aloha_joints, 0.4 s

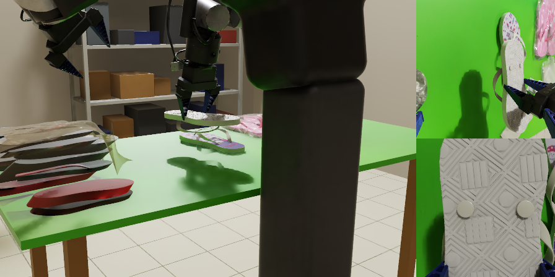R joints -59 -27 62 -100 -40 90 -16, 367 -33 120, 31 0 -95, 7 -100 2, 70. L joints -25 61 -1 -92 100 80 72, 415 236 282, 27 -67 -69, 0 -72 69, 102. Camera -648 695 347, 77 -59 -23, -61 -79 0
[-0.438, 1.060, -0.015, -1.607, 1.737, 1.389, 1.255, 0.99, -1.038, -0.474, 1.086, -1.737, -0.703, 1.570, -0.285, 0.68]

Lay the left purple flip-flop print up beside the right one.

[-0.478, 1.041, -0.063, -1.572, 1.786, 1.433, 1.077, 0.48, -0.893, -0.687, 1.035, -2.018, -0.635, 1.330, -0.329, 0.52]
